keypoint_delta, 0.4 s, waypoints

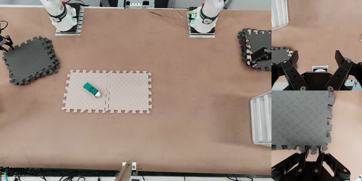R -917 997 660, 1 100 0, -84 1 -55, 42. L 507 598 314, -1 100 3, -100 -1 6, 88. Camera 1041, -1 95 32, 100 1 0

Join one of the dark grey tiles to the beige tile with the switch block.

R500500500466500476535500522 L500500500
